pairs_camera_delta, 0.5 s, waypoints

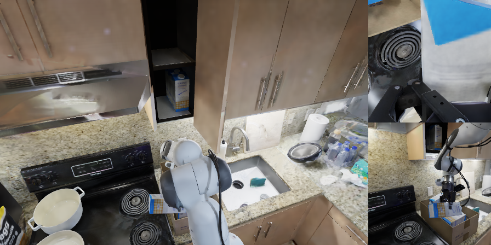R -79 424 1083, -33 94 -3, 22 4 -97, 66. Camera 1198, -1 -82 -57

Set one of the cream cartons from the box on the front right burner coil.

position x=-51 y=+15 z=-43 rotation rx=-16.3 ry=+19.3 rz=-7.3 grip=-39
